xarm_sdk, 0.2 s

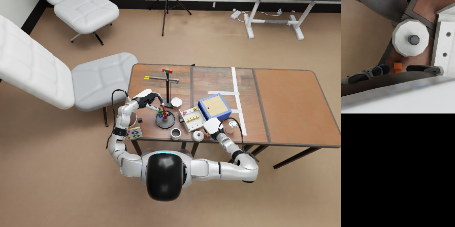R 270 -232 32, 1 11 -99, 88 47 6, 28, tips -20 114 170, -21 153 173, -20 111 95, -39 113 88, -57 125 83. L 378 55 165, -20 -78 -59, 96 -28 5, 27, tips 5 115 170, 5 155 172, 13 112 98, 34 115 95, 53 125 92. Camera -173 -20 1067, 49 1 -87, 4 -100 0
right.set_servo_cartesian([270.3, -231.6, 32.4, 176.8, -5.2, 118.1])
right.set_gripper_position(224)
right.move_thumb(-19.6, 113.8, 169.6)
right.move_index(-20.6, 153.3, 173.4)
right.move_middle(-19.9, 111.3, 94.5)
right.move_ring(-39.5, 113.5, 88.4)
right.move_little(-57.4, 124.9, 83.4)
left.set_servo_cartesian([377.5, 54.8, 164.6, 175.3, 53.6, 70.0])
left.set_gripper_position(222)
left.move_thumb(5.2, 114.8, 169.9)
left.move_index(5.1, 154.6, 172.1)
left.move_middle(13.4, 112.2, 97.6)
left.move_ring(33.7, 114.5, 94.8)
left.move_little(53.0, 124.6, 92.0)

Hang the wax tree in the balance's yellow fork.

right.set_servo_cartesian([272.0, -231.7, 35.5, 176.7, -1.3, 117.9])
right.set_gripper_position(216)
right.move_little(-57.4, 125.0, 83.3)
left.set_servo_cartesian([377.5, 54.8, 164.6, 175.4, 53.7, 70.1])
left.set_gripper_position(247)
left.move_thumb(5.2, 115.1, 169.8)
left.move_index(5.1, 154.4, 172.1)
